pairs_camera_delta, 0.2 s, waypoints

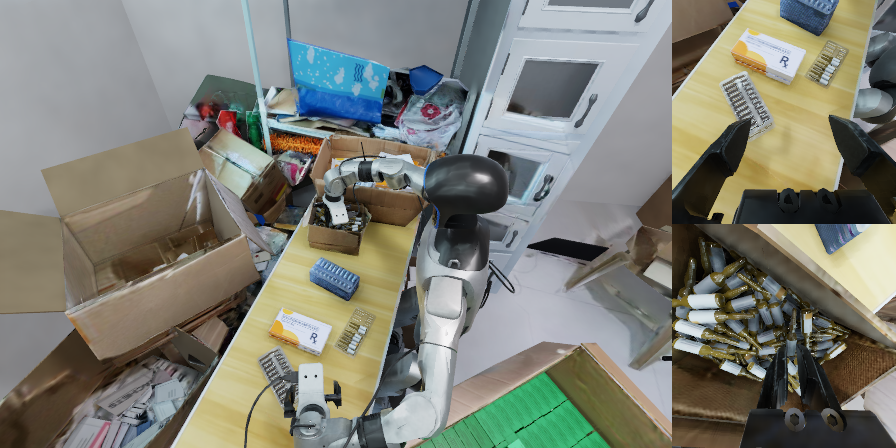R -19 -5 1139, -10 71 69, -95 15 -28, 9. L -48 357 766, -2 -6 100, 100 -5 2, 82. Camera 920, 0 -68 -74

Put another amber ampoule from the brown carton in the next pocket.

R: position x=+0 y=-5 z=-5 rotation rx=-0.1 ry=-0.1 rz=+0.2 grip=-7 | L: position x=+0 y=+0 z=+0 rotation rx=+0.0 ry=-0.1 rz=-0.1 grip=+1
